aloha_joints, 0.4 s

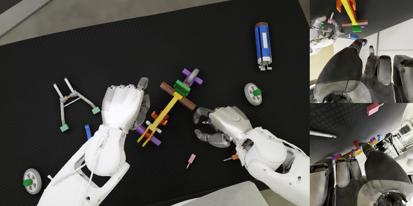R joints 0 -48 58 117 -119 -1 -22, 365 -97 63, 18 57 -80, -98 20 -7, 16, tips -40 -84 194, -38 -107 194, -20 -77 100, 0 -78 94, 18 -84 82. L joints 38 -45 33 112 -130 -1 -25, 471 30 182, 45 -44 -78, 85 -5 52, 16, tips -41 83 191, -40 107 191, -22 77 101, -3 78 96, 16 84 85. Camera 239 62 940, 25 -6 -97, -24 -97 0
[0.661, -0.778, 0.577, 1.950, -2.275, -0.016, -0.435, 0.17, -0.041, 0.083, 0.191, -0.040, 0.107, 0.191, -0.022, 0.077, 0.101, -0.003, 0.078, 0.096, 0.016, 0.084, 0.085, -0.004, -0.832, 1.007, 2.033, -2.070, -0.017, -0.379, 0.17, -0.040, -0.084, 0.194, -0.038, -0.107, 0.194, -0.020, -0.077, 0.100, 0.000, -0.078, 0.094, 0.018, -0.084, 0.082]

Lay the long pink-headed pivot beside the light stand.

[0.661, -0.778, 0.577, 1.950, -2.275, -0.016, -0.435, 0.19, -0.041, 0.084, 0.191, -0.040, 0.107, 0.191, -0.022, 0.077, 0.101, -0.003, 0.078, 0.096, 0.016, 0.084, 0.085, -0.183, -0.851, 1.209, 2.042, -2.127, 0.031, -0.441, 0.19, -0.040, -0.084, 0.194, -0.038, -0.107, 0.194, -0.020, -0.077, 0.100, 0.000, -0.078, 0.094, 0.018, -0.084, 0.082]
